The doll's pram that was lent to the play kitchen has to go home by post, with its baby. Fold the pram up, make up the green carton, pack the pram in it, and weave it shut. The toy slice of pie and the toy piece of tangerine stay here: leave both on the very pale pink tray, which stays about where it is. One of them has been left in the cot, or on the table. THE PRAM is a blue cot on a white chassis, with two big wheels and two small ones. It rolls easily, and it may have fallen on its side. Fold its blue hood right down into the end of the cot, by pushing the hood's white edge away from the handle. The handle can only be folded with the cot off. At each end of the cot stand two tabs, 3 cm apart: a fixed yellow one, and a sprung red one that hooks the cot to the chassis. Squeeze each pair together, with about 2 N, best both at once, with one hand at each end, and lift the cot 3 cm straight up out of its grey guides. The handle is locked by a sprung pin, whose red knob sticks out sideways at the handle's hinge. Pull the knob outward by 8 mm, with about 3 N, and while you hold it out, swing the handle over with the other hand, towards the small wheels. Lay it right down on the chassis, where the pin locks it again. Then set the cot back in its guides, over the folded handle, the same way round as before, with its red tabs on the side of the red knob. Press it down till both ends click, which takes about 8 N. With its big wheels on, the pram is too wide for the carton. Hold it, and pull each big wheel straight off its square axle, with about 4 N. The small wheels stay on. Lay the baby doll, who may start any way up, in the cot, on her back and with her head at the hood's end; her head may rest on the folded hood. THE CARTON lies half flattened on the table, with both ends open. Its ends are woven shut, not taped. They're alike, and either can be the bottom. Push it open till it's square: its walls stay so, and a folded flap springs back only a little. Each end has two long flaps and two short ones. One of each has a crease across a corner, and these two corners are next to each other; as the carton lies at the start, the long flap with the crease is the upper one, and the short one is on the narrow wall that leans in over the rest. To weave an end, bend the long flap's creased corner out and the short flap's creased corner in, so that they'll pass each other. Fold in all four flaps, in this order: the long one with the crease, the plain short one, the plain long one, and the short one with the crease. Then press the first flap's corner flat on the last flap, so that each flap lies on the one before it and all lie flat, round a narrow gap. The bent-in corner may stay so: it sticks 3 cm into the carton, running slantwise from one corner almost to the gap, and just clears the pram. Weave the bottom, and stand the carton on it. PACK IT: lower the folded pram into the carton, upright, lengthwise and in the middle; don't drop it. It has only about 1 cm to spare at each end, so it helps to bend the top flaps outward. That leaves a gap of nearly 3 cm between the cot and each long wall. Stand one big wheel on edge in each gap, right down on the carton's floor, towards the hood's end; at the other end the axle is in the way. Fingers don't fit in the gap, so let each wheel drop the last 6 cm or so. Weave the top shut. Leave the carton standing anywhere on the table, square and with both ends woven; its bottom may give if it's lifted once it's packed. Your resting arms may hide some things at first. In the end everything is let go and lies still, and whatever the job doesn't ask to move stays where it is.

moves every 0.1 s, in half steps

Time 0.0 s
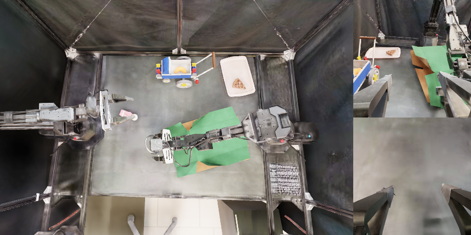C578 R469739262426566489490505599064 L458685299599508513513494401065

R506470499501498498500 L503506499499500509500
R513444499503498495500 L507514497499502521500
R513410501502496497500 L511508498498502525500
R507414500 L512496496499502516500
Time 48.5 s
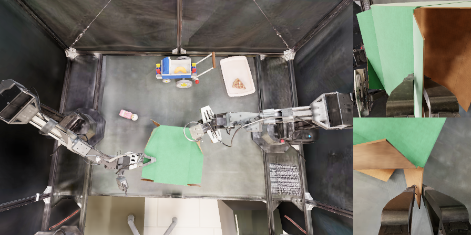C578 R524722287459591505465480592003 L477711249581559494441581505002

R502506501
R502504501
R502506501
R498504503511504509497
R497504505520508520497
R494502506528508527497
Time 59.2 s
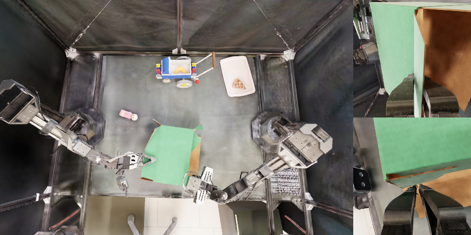C578 R512733229439577519531501595000 L477712249581559495441581505002

R466484535500508504500
R486478534500508504500
R503476533500508504500
R512472529500506504500
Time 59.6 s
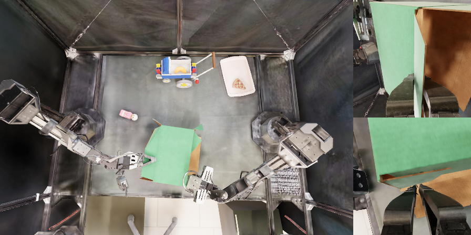C578 R512732231439577521533500595000 L477712249581559495441581505002

R519470522498504503500
R521474511 L500500496
R521478504
R520480499
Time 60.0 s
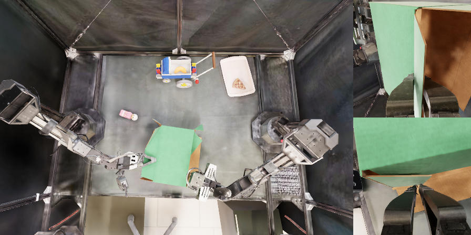C578 R515730233439576522534500594000 L477712249580559495441581506002

R518484497
R510484499
R506484499
R504490500497502501500
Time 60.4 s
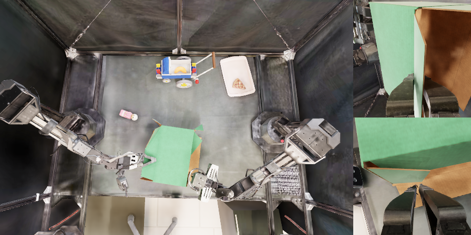C578 R517730233439576522534500594000 L477712249580559495441581506002

R507498504
R507502504500500500500
R505500503 L499496497
R503498502
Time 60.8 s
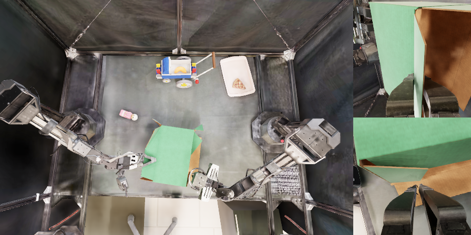C578 R517730233439576523534499594000 L477712249580559495441581506002

R503498502
R503496499
R503496499
R502496501
R503498502
R503498502
hold
R503496499
R501494498
R502494501
R503496499
R500496500
R502494501
R502496501
R502496501
R501494498
R503496499
R500494500
R500494500
R501494498
R503496499
R500494500
R500496500
R521512511501508503500
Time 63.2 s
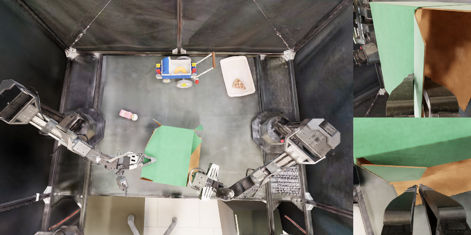C578 R518731234440576523535499594000 L477712249581559495441581506002

R542530524504514505500
R555542533507516504500
R559544538509514508500
R559544545509516513500
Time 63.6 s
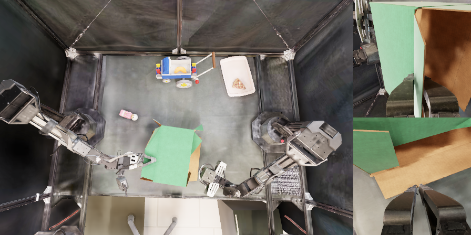C578 R526738239439573532546500589000 L477711249581559495441581506002

R558540547509514513500
R530536543508510510500
R503534540506508509500
R492522531504506505500
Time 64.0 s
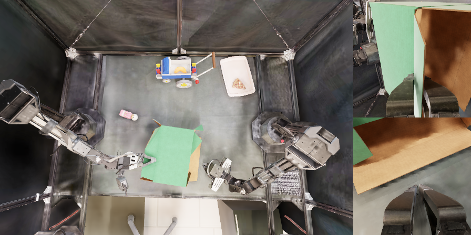C578 R531743244436567537551501586000 L477711249581559495441581506002

R495510523
R481502514
R464498512499502502500
R448484514
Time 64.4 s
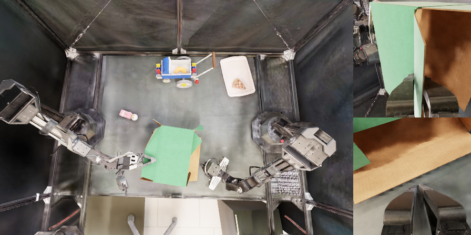C578 R527744245436567538551501586000 L477711249581559495441581506002

R441468514
R441458514496494495500
R434448517491490492500
R433452519488488490500
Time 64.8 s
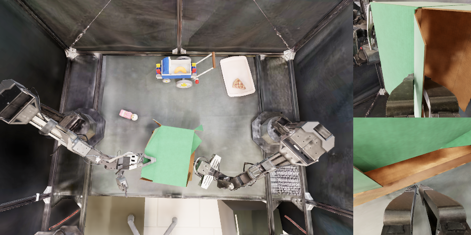C578 R518739247438571533545498589000 L477711249581559494441581506002

R434460515487488491500
R455472511489494498500
R470476509493500503500
R479476508497502505500
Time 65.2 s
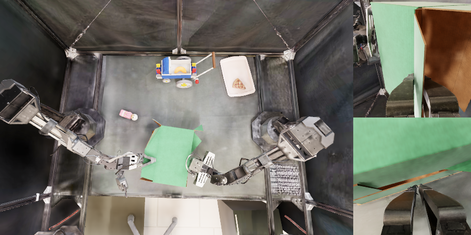C578 R514738247440575528541499591000 L477711248581559494441581506002

R480476509497502505500 L502504501
R508470503497502505500 L501504503
R537462498
R546462494498500503500 L501504503
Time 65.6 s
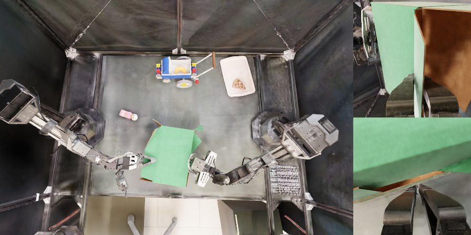C578 R517734247439574528541499591000 L477711248581559494441581506002

R540464516497488493500
R529462547498478485500
R514468552497486486500 L501504503
R513462558494484491500 L502504501
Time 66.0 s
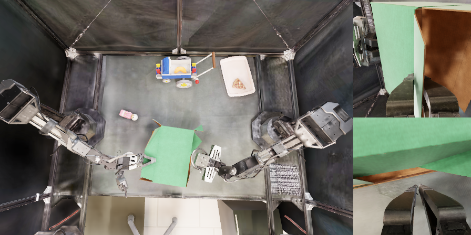C578 R522729253442579521530496595000 L477711248581559494441581506002

R519456555493474493500 L500506500
R520442558491468499500 L501504503
R518440561492468505500 L501504503
R511458538493482507500
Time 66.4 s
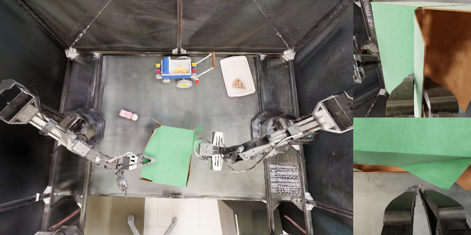C578 R525720262441580508509497600000 L477711248581559494441581506002

R505482518492496505500
R502494501
R498490499496500502500
R498492499
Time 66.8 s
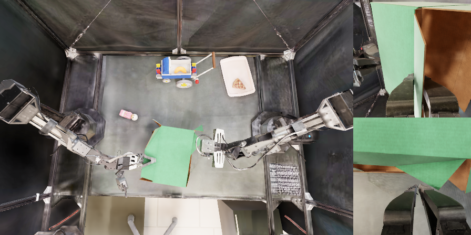C578 R526719263440580505508499600000 L477711248581559494441581506002

R497494501
R499496502
R498496503
R499496502
R496496502
R496494502
R499498502
R498498503
R498496503
R497496501
R496496502
hold
R498498503
R498496503
R497496501
hold
R497496501
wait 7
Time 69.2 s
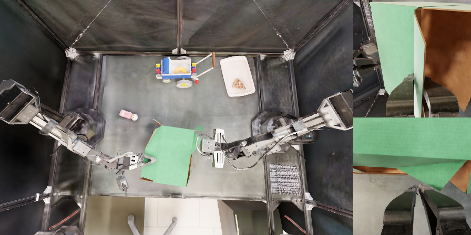C578 R525718263439579505508500600000 L477712249581559494441581506002

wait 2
R492452502501500503500
R483404504501504506500
R487370506501500503500
R496368510502496497500
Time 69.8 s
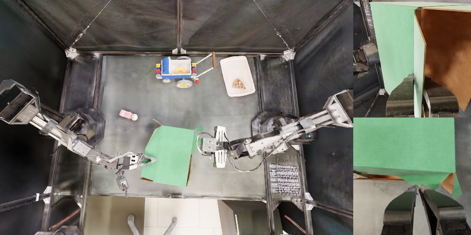C578 R524703264439579506506498600000 L477712249581559494441581506002

R498414522507488485500
R494460532513482475500
R489502540514478471500
R486526541511474471500
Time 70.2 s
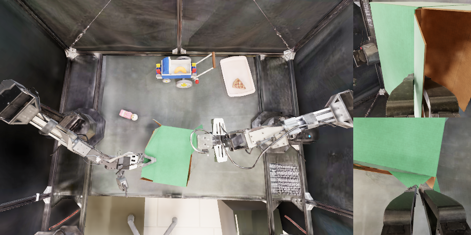C578 R524696270449586505491489599000 L477712249581559494441581506002

R485536542507472474500
R486536541506470475500
R486534541502468478500
R485532538500466478500
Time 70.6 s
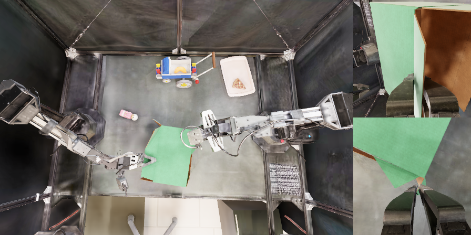C578 R522703278463593501468486594000 L477712249581559494441581506002

R485530538495464482500
R486530536491464485500
R485528538489464488500
R484524537488462492500
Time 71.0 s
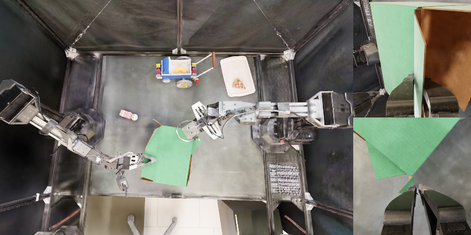C578 R520708286472596490444493582000 L477712249581559494441581506002

R482520536485462498500
R482518536483464501500
R484534537481466504500
R485552535480466509500
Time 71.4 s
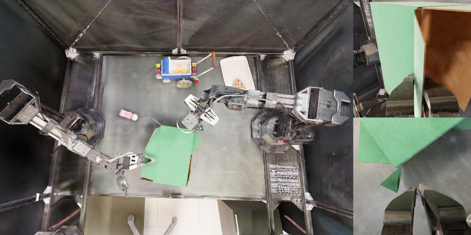C578 R517714293476594475424498565000 L477712249581559494441581506002

R486568522484478506500
R489580510488490504500
R491584499492494502500
R500586493494498498500
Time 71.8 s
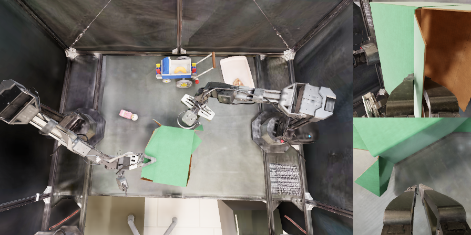C578 R515727296475592469419498558000 L477712249581559494441581506002

R506588494
R512588493
R535560482493508500500
R557530467490512505500
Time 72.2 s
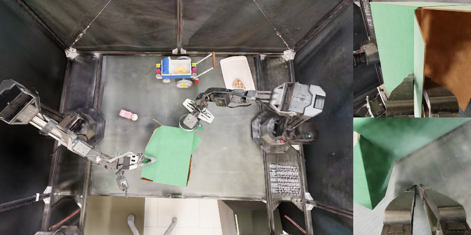C578 R518740295475591467420499559000 L477712249581559494441581506002

R563506453484520511500
R561494446479528515500
R551496435478530517500
R541498424476532518500
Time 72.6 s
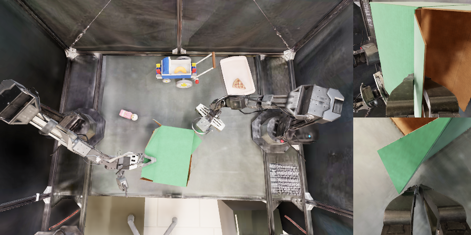C578 R528740286460584463430498571000 L477712249581559494441581506002

R522500421475532520500
R508500417474532522500
R492502426475534520500
R482506432475534520500
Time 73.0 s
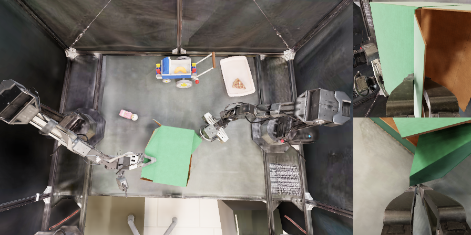C578 R527740275441572463444497583000 L477712249581559494441581506002

R467504443477534521500
R460510455477536521500
R447504471480534520500
R438498482482530521500
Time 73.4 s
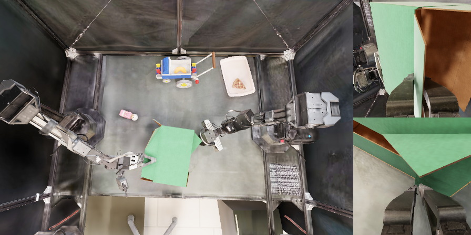C578 R519740269426559469460498592000 L477712249581559494441581506002

R455496488487518513500
R475494491492508509500
R483492494496502507500
R485490493496500507500
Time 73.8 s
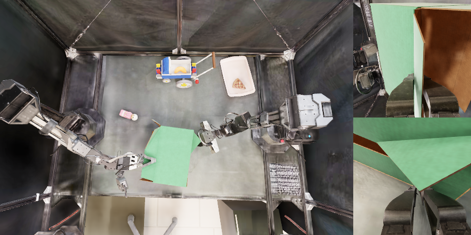C578 R517741268423556471465500594000 L477711248581559494441581506002

R515484495
R537480498498502503500
R552478500
R546484499
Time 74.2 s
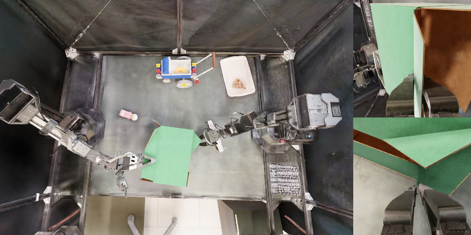C578 R522738268422555472466500594000 L477711248581559494441581506002

R547480504
R554474513
R538480510
R519490503
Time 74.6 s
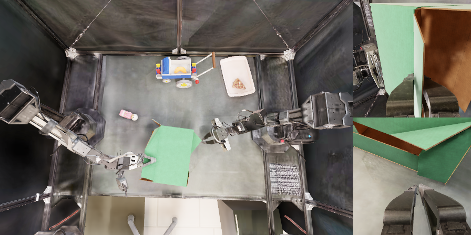C578 R529734270421555472466499594000 L477711248581559494441581506002

R503498495
R495498492496500500500
R491496492
R491494492
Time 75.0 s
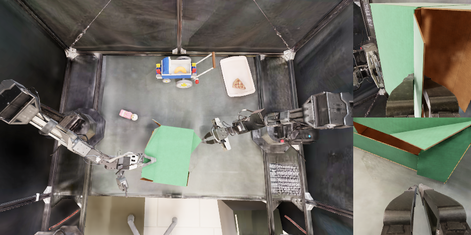C578 R528734271421555472466499594000 L477711249581559494441581506002

R495496492
R496498491
R496496491
R497498493
R495496492
R495496492
R495496492
R497498493
R497498493
R497498493
R497498493
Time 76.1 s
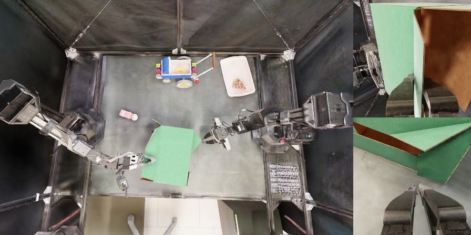C578 R528734271422555472466499594000 L477712249581559494441581506002

R497498493
R497498493
R497500493
R497500493
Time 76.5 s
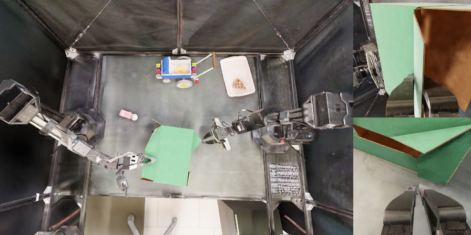C578 R528734270421555472466500594000 L477712249581559494441581506002

R499500494
hold
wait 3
R515460488492494505500
R533420478485488505500
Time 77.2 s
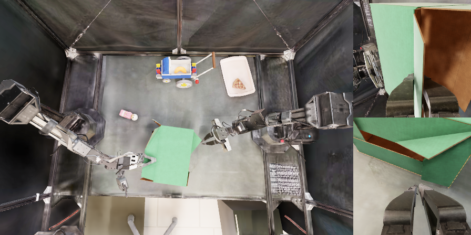C578 R529729268421552467464505593000 L477712249581559494441581506002

R530392493495490508500
R524390515506496509500
R480426513511500509500
R443458504510500511500
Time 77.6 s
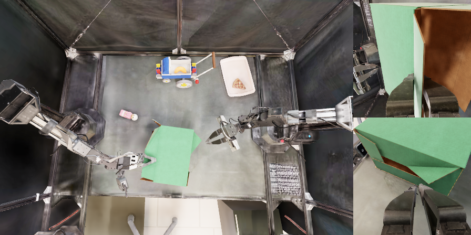C578 R530713268420548464461504592000 L477712249581559494441581506002

R423484494506500506500
R446518503
R472550518502502497500
R480558532505504489500
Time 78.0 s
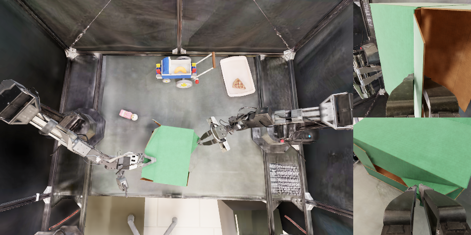C578 R521717267420549464459501591000 L477712249581559494441581506002

R476556544508506484500
R461536539508504488500
R450522534506504490500
R462510526503504495500
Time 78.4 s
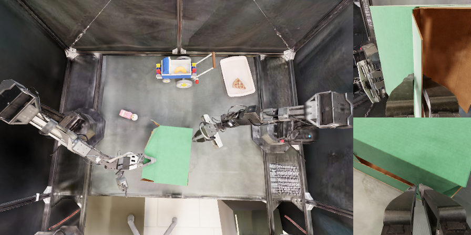C578 R516724271425556466460501592000 L477712248580559494441581506003

R477502521
R487496513
R489494510 L502498504
R519486512
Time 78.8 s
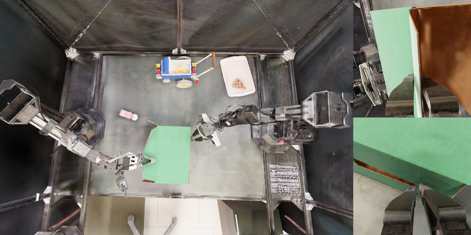C578 R515724272425557467460501592000 L477712248580559494441581506003

R551480513500502500500 L502498504
R572478513 L501502506
R574474519 L501500506
R567468526 L502500504
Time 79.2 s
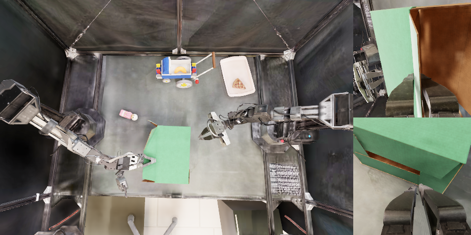C578 R525720274425557466460502592000 L477712248580559494441581506003

R563464531
R562464533502502497500
R542478524
R521494516
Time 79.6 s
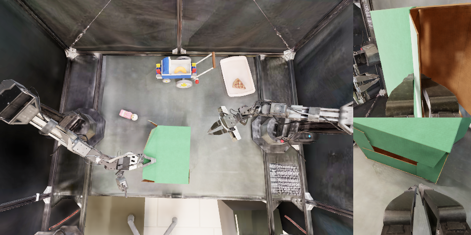C578 R534713278425557467460501592000 L477712248580559494441581506003

R510506506503502499500
R508504503
R505502503
R504504505
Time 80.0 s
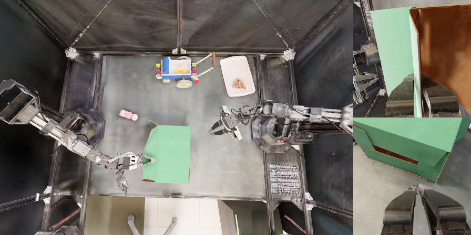C578 R534713278425557467460500592000 L477712248581559494441581506003

R503506502
R503506502
R503506502
R503508502
R502506504
R503506502
R503506502
R503504502
R503506502
R503506502
R503506502
R502506504
R502506504
R503506502
R503506502
R503506502
R502506504
R502504504
R502506504
R501504503
R502506504
R502506504
R502506504
R502506504 L499480497500498512498
R503506502 L498476496499498516498
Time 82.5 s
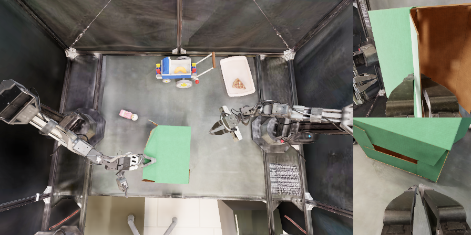C578 R535713278425557467460500592000 L477711248578562495438578508003

R502506504 L499454494497494524498
R502506504 L496446491496492533498
R502506504 L492442490496492540498
R502506504 L495446490494492543498
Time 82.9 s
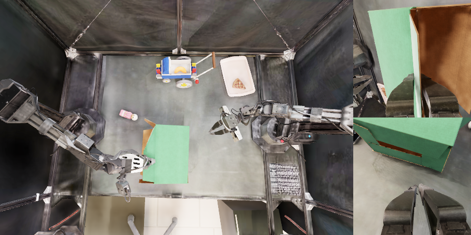C578 R535713278425557467460500592000 L476703247563577499423563508003

R502506504 L500452488494492543498
R502506504 L506456490495494544498
R501504503 L511456490496496543498
R502506501 L513456491498496544498
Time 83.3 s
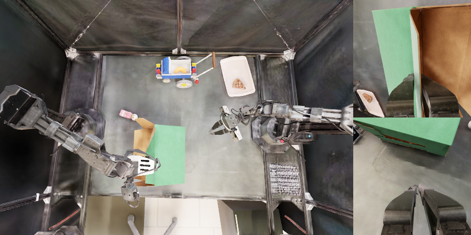C578 R535713278425557468461500592000 L478697246539592500408539504003

R502504504 L512456493499496542498
R501504503 L512458493499498542498
R501504503 L512458493497498541498
R502504501 L517466496497498541498
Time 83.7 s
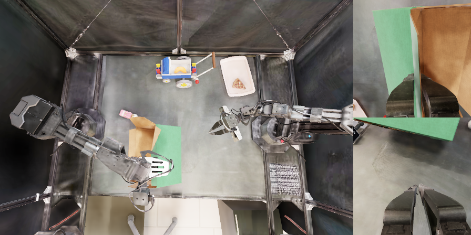C578 R535713278425557468461501592000 L480691245513599502401513501003

R502504501 L515472498497500541498
L515476498497502541498
R502504501 L515476498497502541498
L515480498498502537498
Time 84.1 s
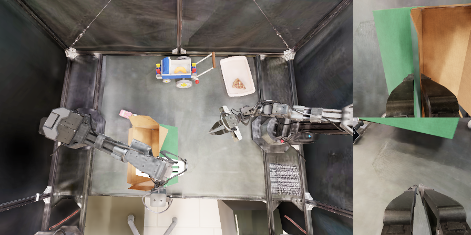C578 R535713278425557468461501592000 L484689245487599502401487500003

L514488500497502534498
L512504500498502522498
L509520501498504511498
L517526496498504499498
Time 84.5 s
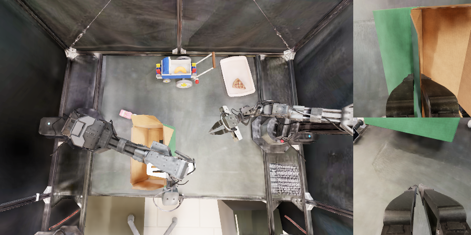C578 R535713278425557468461501592000 L488692246474596502404474499003

L524526496497504493498
L540526497498504485498
L555522499498504473498
L558516499498504463498
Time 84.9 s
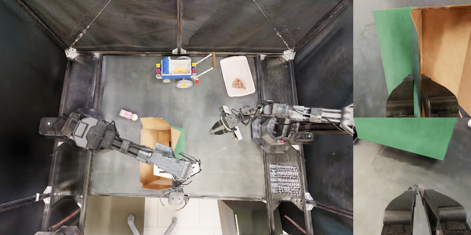C578 R535713278425557468461501592000 L496699245484599502401484500003

L555510495497506456498
L545502493498506458498
L538498493498506463498
L531496492498506466498
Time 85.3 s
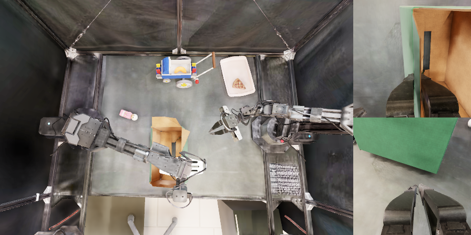C578 R535714278425557468461501592000 L506704246505600502400505500002

L530496491497506467498
L514488490498506477498
L500478488499504487498
L493470488498504492498
